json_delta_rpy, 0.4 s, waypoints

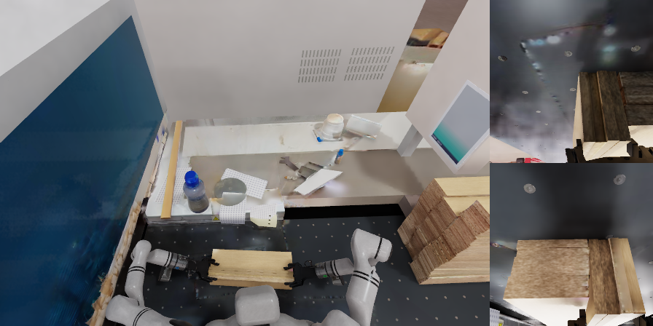R 262 -139 93, 8 83 -55, -100 9 -1, 59. L 292 178 93, -6 -83 -55, 100 -9 1, 59. Camera -96 28 1191, 69 0 -72, -3 -100 -3

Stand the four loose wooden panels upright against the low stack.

{"right": {"position": {"x": -2.5, "y": -2.2, "z": -2.1}, "rotation": {"roll": -0.6, "pitch": 0.4, "yaw": -0.2}, "grip": 0.85}, "left": {"position": {"x": -2.4, "y": 2.1, "z": -2.8}, "rotation": {"roll": 0.5, "pitch": 0.6, "yaw": 0.1}, "grip": 0.84}}
